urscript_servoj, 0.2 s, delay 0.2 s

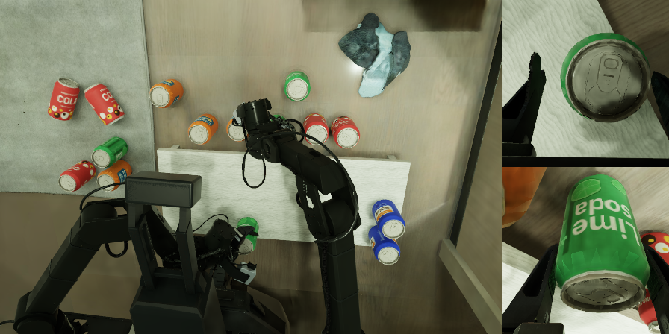R joints 33 110 -98 18 -38 -30, 335 -152 84, -11 -13 -99, 73 -68 0, 66. L joints -66 128 -55 -39 30 87, 47 -84 175, -24 -44 -86, -88 48 0, 86. Camera 603 -185 1014, -37 10 -92, 3 -99 -11
servoj([0.5825, 1.9148, -1.7135, 0.3166, -0.6550, -0.5229]) # right
rq_move(89) # right
servoj([-1.1461, 2.2404, -0.9638, -0.6867, 0.5223, 1.5247]) # left
rq_move(37) # left

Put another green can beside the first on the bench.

servoj([0.6089, 1.8611, -1.6657, 0.3347, -0.6782, -0.5071]) # right
rq_move(191) # right
servoj([-1.2083, 1.9501, -0.7820, -0.4843, 0.6151, 1.2243]) # left
rq_move(33) # left
